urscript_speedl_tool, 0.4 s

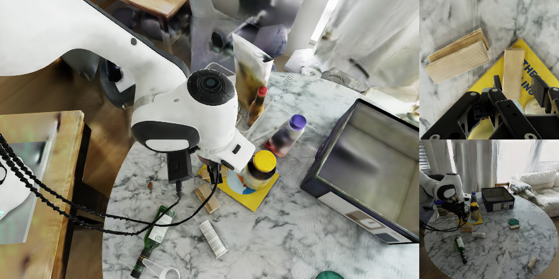R 12 601 213, 1 100 -2, -15 2 99, 41. Camera 661, 0 89 45, 100 0 0

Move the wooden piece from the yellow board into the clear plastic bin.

speedl(in_tool([0.000, -0.001, -0.001, 0.00, 0.00, 0.00]), a=5)
rq_move(135)
